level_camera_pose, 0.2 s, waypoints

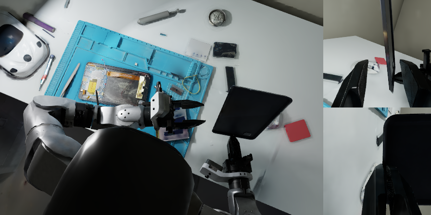R 185 643 19, 1 37 93, 4 -93 36, 2. L 90 563 77, 99 -11 5, 3 -24 -97, 37. Camera 709, 0 99 16, 100 0 0
R546661255501537593504407536002 L522641269599489505503476403037

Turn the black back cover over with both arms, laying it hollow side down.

R545660256501533594505406533000 L524640267599488507503470405038
